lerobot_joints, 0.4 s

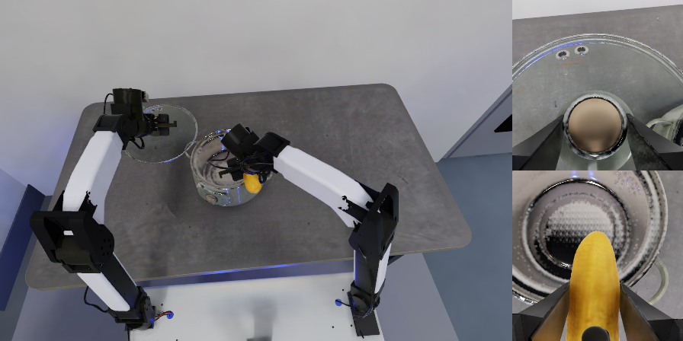R joints 48 106 103 -58 15 26, 346 -4 194, 47 14 -87, 29 -96 0, 38. L joints -5 102 97 -40 -1 0, 495 259 236, 69 -6 -72, -9 -100 0, 46. Camera -100 -6 869, 54 -3 -84, -7 -100 -1
{"right_j1.pos": 47.9, "right_j2.pos": 106.4, "right_j3.pos": 102.7, "right_j4.pos": -58.5, "right_j5.pos": 15.4, "right_j6.pos": 25.6, "right_grip.pos": 43, "left_j1.pos": -5.1, "left_j2.pos": 102.4, "left_j3.pos": 97.4, "left_j4.pos": -39.5, "left_j5.pos": -0.6, "left_j6.pos": -0.3, "left_grip.pos": 52}

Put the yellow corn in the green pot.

{"right_j1.pos": 41.5, "right_j2.pos": 128.4, "right_j3.pos": 133.9, "right_j4.pos": -62.0, "right_j5.pos": 1.4, "right_j6.pos": 0.4, "right_grip.pos": 0, "left_j1.pos": -5.1, "left_j2.pos": 102.4, "left_j3.pos": 97.4, "left_j4.pos": -39.5, "left_j5.pos": -0.6, "left_j6.pos": -0.3, "left_grip.pos": 0}
